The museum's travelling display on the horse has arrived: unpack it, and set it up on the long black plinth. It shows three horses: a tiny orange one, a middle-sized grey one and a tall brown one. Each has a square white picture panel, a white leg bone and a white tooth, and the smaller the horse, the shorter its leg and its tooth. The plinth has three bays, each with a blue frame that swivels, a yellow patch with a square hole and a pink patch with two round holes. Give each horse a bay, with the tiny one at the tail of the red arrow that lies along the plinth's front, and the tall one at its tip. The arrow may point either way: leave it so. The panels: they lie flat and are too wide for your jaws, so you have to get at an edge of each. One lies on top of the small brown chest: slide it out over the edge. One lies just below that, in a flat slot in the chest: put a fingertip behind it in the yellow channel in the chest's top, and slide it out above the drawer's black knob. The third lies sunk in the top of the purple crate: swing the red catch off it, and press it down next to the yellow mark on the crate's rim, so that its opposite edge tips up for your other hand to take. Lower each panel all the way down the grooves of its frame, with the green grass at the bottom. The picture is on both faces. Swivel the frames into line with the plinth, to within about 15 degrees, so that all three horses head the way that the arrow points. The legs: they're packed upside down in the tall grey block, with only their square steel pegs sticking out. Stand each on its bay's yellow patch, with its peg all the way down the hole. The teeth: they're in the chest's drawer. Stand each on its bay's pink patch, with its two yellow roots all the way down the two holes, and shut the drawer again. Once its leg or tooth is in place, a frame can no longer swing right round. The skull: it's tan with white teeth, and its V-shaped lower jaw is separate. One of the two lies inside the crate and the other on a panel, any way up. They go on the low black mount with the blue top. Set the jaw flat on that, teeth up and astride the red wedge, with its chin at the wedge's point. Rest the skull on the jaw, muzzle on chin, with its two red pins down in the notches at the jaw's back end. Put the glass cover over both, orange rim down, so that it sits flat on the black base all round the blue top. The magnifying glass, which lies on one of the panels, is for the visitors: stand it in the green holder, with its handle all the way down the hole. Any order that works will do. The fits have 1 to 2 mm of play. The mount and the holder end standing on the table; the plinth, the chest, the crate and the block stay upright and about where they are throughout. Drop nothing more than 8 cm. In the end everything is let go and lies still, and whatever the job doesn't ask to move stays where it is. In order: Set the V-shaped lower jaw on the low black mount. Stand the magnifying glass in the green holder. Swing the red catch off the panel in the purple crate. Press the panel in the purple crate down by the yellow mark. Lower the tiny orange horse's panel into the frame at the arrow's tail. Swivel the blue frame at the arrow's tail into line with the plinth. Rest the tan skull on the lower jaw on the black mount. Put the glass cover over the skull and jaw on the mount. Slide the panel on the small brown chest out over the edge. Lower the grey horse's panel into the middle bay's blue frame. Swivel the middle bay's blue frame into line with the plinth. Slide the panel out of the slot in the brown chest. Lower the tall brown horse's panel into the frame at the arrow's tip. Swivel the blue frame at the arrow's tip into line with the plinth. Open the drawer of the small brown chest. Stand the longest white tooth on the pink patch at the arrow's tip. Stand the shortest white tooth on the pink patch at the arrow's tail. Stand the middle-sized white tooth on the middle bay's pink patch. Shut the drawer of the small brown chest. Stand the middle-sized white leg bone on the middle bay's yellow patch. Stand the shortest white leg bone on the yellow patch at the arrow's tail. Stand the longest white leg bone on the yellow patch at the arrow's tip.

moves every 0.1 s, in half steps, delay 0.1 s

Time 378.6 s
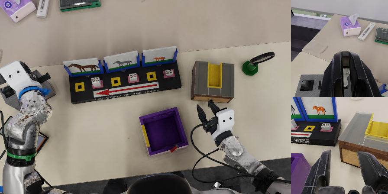C574 R540717309459530586591510540035e586682238 L412679324450533580585501553009e426676246

R445474517487470510500 L494444497
R437470522482462512500 L508450503498504514492
R439478517476462511500 L521480509492510529492e506500517
R446482513473464509500 L531500512495514542492e505514511
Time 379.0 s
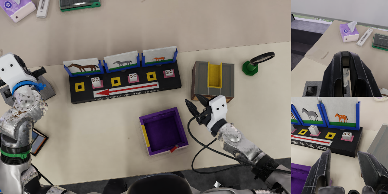C574 R530711312441531574580519556035e585680245 L413670325450531581586504551009e427672249

R448480510473464509500 L533498514498514546492
R453476506471464508500 L531498512502512549492
R453474504471466508500 L534504514502512547492
R453468502471466506500 L535508512504514547492
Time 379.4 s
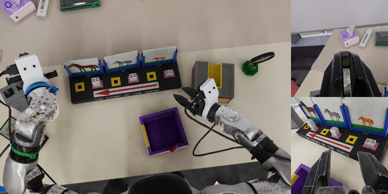C574 R520706314424537554564531570035e583680255 L419671327451520585586527543009e427674250

R454466500471466506500 L535508508506514545492
R456462499469466506500 L537508507508516545492
R456460497467466506500 L538506505508516545492
R454456494467466504500 L540506501510518546492
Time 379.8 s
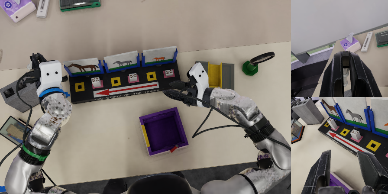C574 R511699315413540530547544577035e577678266 L426674329456506590580548536009e427677248

R454450494468468502500 L540506499510518546492
R451446492466470500500 L543506497510518546492
R450444494466470496500 L543506495510518546492
R470462496476482497500 L541508493510518546492
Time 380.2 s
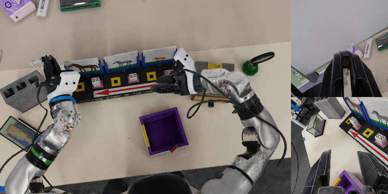C574 R501690313410543503530558576035e567673277 L433676328467492594570565530009e427678246

R494484501486494498500 L539508491510520546492
R504492502 L542508489510520546492
R498486502 L544510487510520546492
R496484501 L546512486510522546492
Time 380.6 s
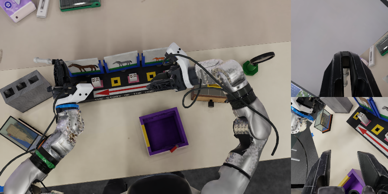C574 R499688313411545494528564572035e562670282 L441678327482480596554580527009e426678244

R496482501 L544514485510522546492
R496484501 L544514483508522545492
R496488500 L542516483509520543492
R498492500 L540518483508520545492
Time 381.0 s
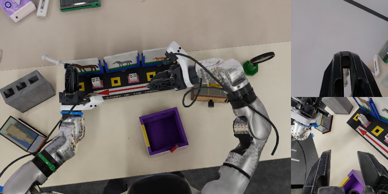C574 R499687314410544495527564572035e562669282 L449681324501473596536590525009e426678243

R498494500 L540518483511522544492
L538518483510522546492
L540516483510522546492
L540518483510520546492
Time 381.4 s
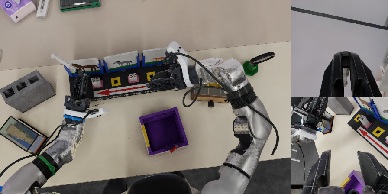C574 R499687314410544495527564572035e562669282 L456684321521470593517595527009e425677243

L541520481510520546492
L539520481511520544492
L539522481511522544492
L538522483511522544492
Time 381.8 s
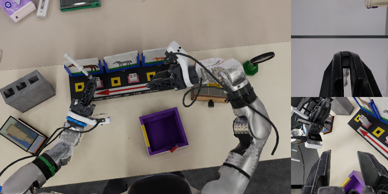C574 R499686314410543494526564572035e562669282 L464687317540472587497595531009e425677243

L538522483510522546492
L536524482512520546492
L537526480513520544492
L537528480513520544492
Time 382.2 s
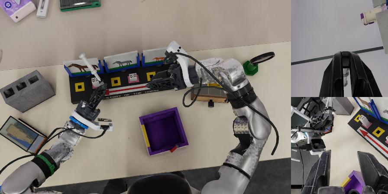C574 R499686314410543494526564572035e562669282 L471690314558479579479590539009e425676244

L537526480513522542492
L536528482513522542492
L536530482513522542492
L538530483515522542492
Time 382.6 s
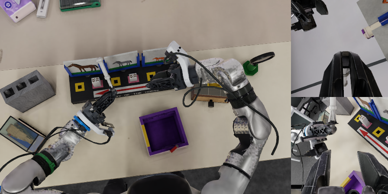C574 R499686314410543494526564572035e562669282 L478694310572489569465580549009e426675245

L537530480515522542492
L524520489510514530492
L519520490509512525492
L519518490509510523492
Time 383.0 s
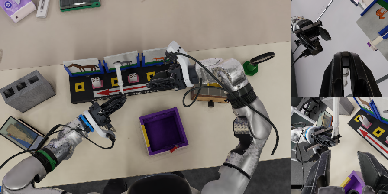C574 R499686314410543494526564572035e562669282 L484698307581500559456567560009e426674247

L519520490509512523492
L513514494508508517492
L513512496506508515492
L508510497506506515492
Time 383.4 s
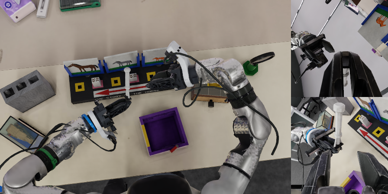C574 R499686314410543494526564572035e562669282 L487701305584507554453560565009e427674248

L511510495508506515492
L511512495508506515492
L513510496508508515492
L510508497507506511492
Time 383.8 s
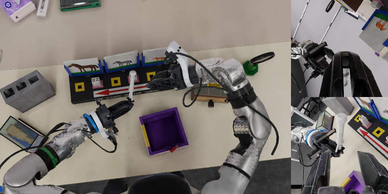C574 R499686314410543494526564572035e562669282 L489703304585512551451553569009e427674248

L504506499503504506492
hold
hold
hold
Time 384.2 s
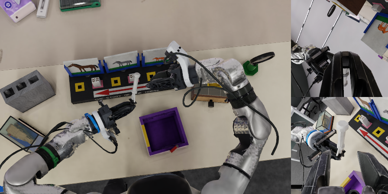C574 R499686314410543494526564572035e562669282 L490704304586514549451550571009e427674249

hold
hold
hold
hold
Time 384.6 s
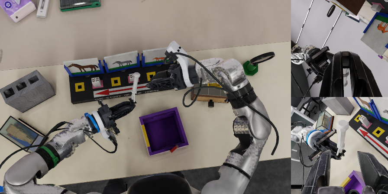C574 R499686314410543494526564572035e561669282 L490704304586514549451550571009e427674249

hold
R484508496
R470516494
R463516491
R469514492
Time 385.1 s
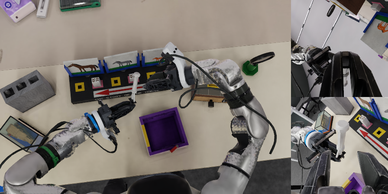C574 R496688313410544495527563572035e560670282 L490704304586514549451550572009e427674249

R476510495
R480508496
R482508496
R482508496
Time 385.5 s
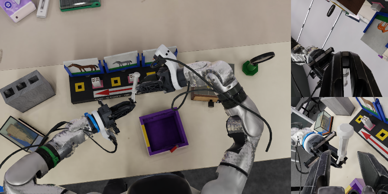C574 R492690313410544495527563573035e558672283 L490704304586514549451550572009e427674249

R482508496
R484506496
R488506497
R494504497e492514501
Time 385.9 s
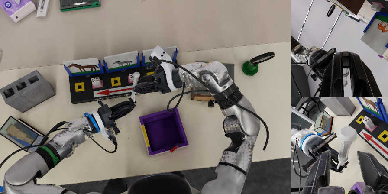C574 R489691312410544495527563573035e557673284 L490704304586514549451550572009e427674249

R496502498e494512501
R500502500500500498464
R504502500500500498464
R502502500500500498479
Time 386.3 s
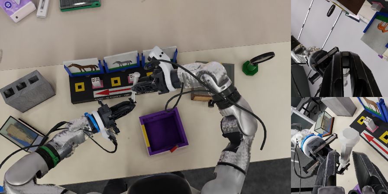C574 R488692312410543495526564573016e556675284 L490704304586514549451550572009e427674249

R500502500500500498490
R500502500500500498490
R500502500500500498490
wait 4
L500500500500500500516
L500500500500500500516
